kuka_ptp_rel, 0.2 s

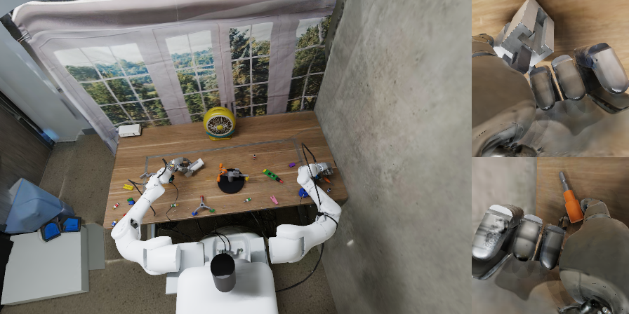R joints -17 -61 -66 -76 -51 -40 48, 514 -639 14, -40 -50 -77, -75 66 -4, 28, tips -37 -147 238, -36 -185 239, -11 -149 138, 8 -150 135, 27 -154 126. L joints 28 53 45 -88 0 17 -14, 640 211 45, -2 -53 -85, 91 35 -24, 57, tips -58 135 235, -59 203 235, -27 152 133, -6 155 129, 17 164 122. Camera -182 -35 1406, 55 -3 -84, -7 -100 -1

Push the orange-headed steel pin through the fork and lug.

R: PTP_REL {A1 -0.35, A2 -0.07, A3 0.32, A4 0.28, A5 0.62, A6 0.26, A7 -0.78}
R: GRIP(0.0)
R: SET_thumb({thumb_x 3.5, thumb_y -6.6, thumb_z -2.3})
R: SET_index({index_x 2.5, index_y 8.0, index_z -2.3})
L: PTP_REL {A1 -0.05, A2 0.02, A3 -0.02, A4 -0.20, A5 -0.07, A6 0.26, A7 -0.15}
L: GRIP(15.3)
L: SET_thumb({thumb_x 2.3, thumb_y 5.4, thumb_z -0.4})
L: SET_index({index_x 2.5, index_y -6.0, index_z -0.2})
